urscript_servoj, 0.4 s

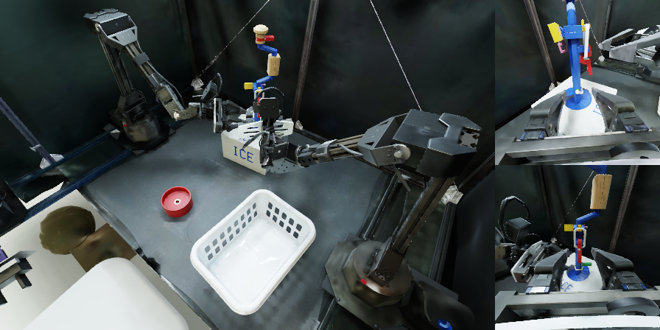R joints -2 7 36 54 -62 -36, 166 -2 243, 72 69 6, 69 -73 1, 46. L joints 8 2 52 -45 -57 27, 183 71 170, 68 -73 -11, -73 -68 -2, 53. Camera -345 -354 654, 54 42 -73, 62 -79 0
servoj([-0.0360, 0.1155, 0.6222, 0.9351, -1.0847, -0.6370]) # right
rq_move(63) # right
servoj([0.1322, 0.0344, 0.9112, -0.7937, -0.9879, 0.4670]) # left
rq_move(33) # left

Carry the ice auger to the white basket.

rq_move(64) # right
servoj([0.1852, 0.1045, 0.8321, -0.7598, -0.9896, 0.4466]) # left
rq_move(32) # left
